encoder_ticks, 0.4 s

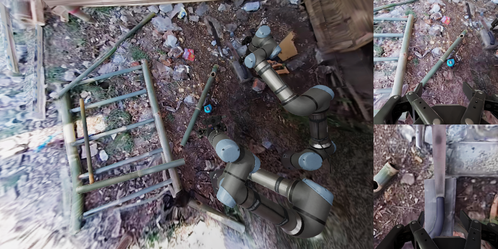R joints -72 -144 -35 -91 90 10, 834 -147 149, -1 0 -100, 14 -99 0, 78. L joints -44 -53 -111 -86 69 41, 374 343 434, 48 -2 -88, 1 -100 3, 87. Camera 255 494 1256, 19 -5 -98, -26 -96 0
1234,405,1644,1017,3075,2162,78,1549,1444,785,1072,2837,2512,87

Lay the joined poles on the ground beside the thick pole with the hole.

1235,407,1646,1016,3075,2163,78,1556,1426,800,1071,2835,2519,88
